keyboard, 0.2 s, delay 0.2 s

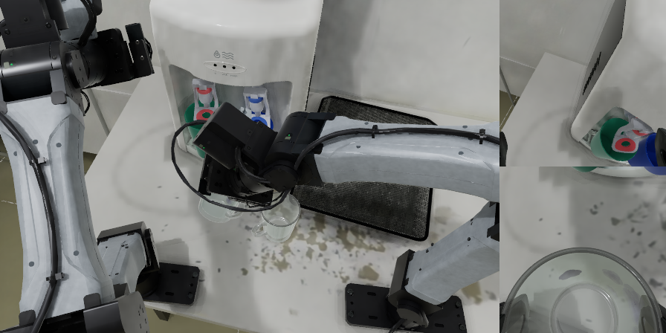R -38 574 367, -37 84 39, 92 40 0, 71. L -200 392 480, 9 55 83, 97 -23 4, 98. Camera 719, 0 82 58, 100 0 0

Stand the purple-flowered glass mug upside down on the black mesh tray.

R> d19 r6 w3 k2 e4 j5 x11 L> d24 f12 s3 k1 e2 l3
